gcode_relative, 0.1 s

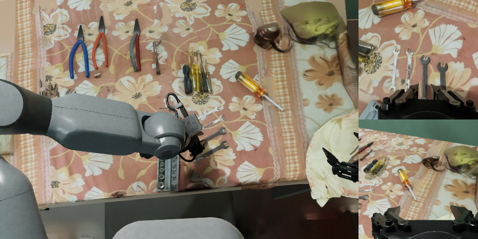R 294 -443 182, 72 31 -61, 39 -92 -1, 89. L 348 -120 47, 18 -39 -90, -90 -43 0, 23. Camera 112 -40 1167, 25 -1 -97, -5 -100 0

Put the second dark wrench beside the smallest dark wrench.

T2 G91 G1 X0.0 Y0.6 Z2.9 A0.0 B0.0 C0.0 S24.0
